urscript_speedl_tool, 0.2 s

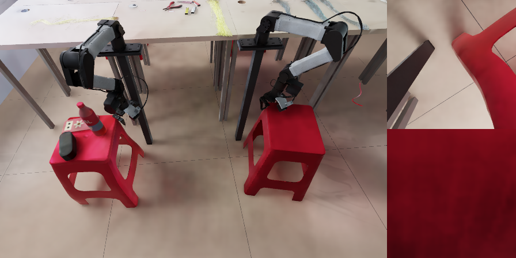R 420 878 880, -11 99 5, -85 -7 -52, 98. L -381 877 804, 10 99 3, -56 8 -82, 98. Camera 550, -2 78 63, 100 2 0

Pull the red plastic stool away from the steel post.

speedl(in_tool([0.038, -0.134, -0.020, 0.11, -0.17, 0.25]), a=5) # right
rq_move(0) # right
speedl(in_tool([-0.130, 0.036, 0.019, -0.34, -0.32, 0.11]), a=5) # left
rq_move(0) # left
